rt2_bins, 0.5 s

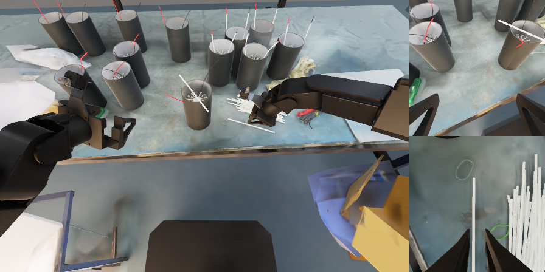R 578 -136 29, 15 38 -91, 94 -34 1, 19. L 471 242 196, 75 -29 -60, -35 -94 1, 99. Base. Camera 217 24 547, 50 1 -87, 0 -100 -1

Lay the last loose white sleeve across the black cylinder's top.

0 129 127 123 128 128 127 204 128 128 128 128 128 128 1 128 128 128
